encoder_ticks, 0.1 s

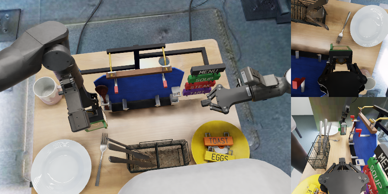R joints 28 72 -55 -94 51 -16 64, 316 -165 217, -1 95 -32, 100 1 1, 0. L joints -113 40 131 -97 -16 -38 -69, 339 188 205, -26 -5 -96, -14 99 -1, 32. Camera 96 43 912, 36 -5 -93, -13 -99 0
2371,2864,1424,977,2633,1862,2774,0,764,2508,3538,944,1866,1616,1267,32

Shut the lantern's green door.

2371,2864,1424,977,2633,1862,2774,0,779,2504,3553,990,1908,1527,1273,0
